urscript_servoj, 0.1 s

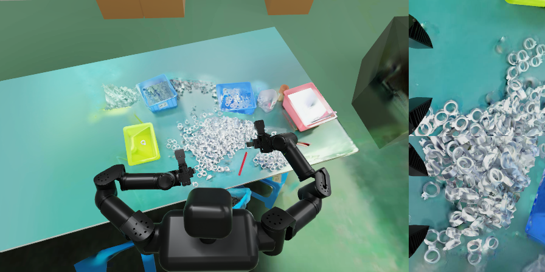R joints -58 -54 50 -90 -104 66 -39, 554 -291 77, 47 8 -88, 19 -98 1, 65. L joints -78 52 -98 -139 134 -13 90, 367 127 90, 39 9 -92, 22 -97 0, 66. Camera -86 0 1307, 49 1 -87, -1 -100 -2
servoj([-1.0168, -0.9371, 0.8812, -1.5720, -1.8180, 1.1476, -0.6847]) # right
rq_move(79) # right
servoj([-1.3563, 0.9097, -1.7067, -2.4220, 2.3394, -0.2221, 1.5684]) # left
rq_move(78) # left

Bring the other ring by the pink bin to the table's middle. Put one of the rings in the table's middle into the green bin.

servoj([-1.0433, -0.9242, 0.8820, -1.5007, -1.7892, 1.1567, -0.6547]) # right
rq_move(76) # right
servoj([-1.4020, 0.8505, -1.8126, -2.4401, 2.3098, -0.3107, 1.5697]) # left
rq_move(77) # left
